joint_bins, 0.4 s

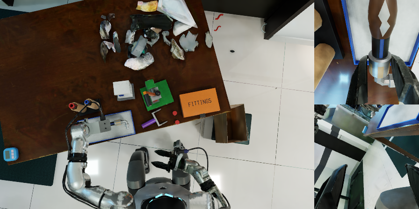R joints 13 -30 24 -15 60 27 41, 138 19 76, 31 95 -2, 46 -17 -87, 77. L joints -43 69 -39 21 11 12 -74, 282 314 66, 8 5 -100, -99 -15 -8, 26. Camera 261 5 1189, 10 -1 -99, -5 -100 0

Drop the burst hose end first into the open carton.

128 128 128 129 128 128 128 255 133 126 129 113 135 122 132 0
